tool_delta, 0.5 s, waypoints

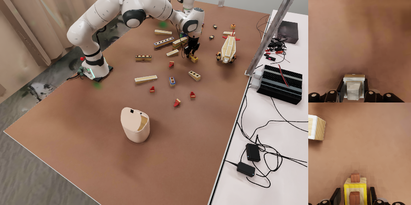R 261 827 1129, -2 100 2, 86 1 52, 49. L 264 832 1500, 0 100 0, -71 0 -70, 31. Camera 848, -3 78 62, 100 3 0

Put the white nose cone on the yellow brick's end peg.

R495503501498497499501 L500499500500501500469
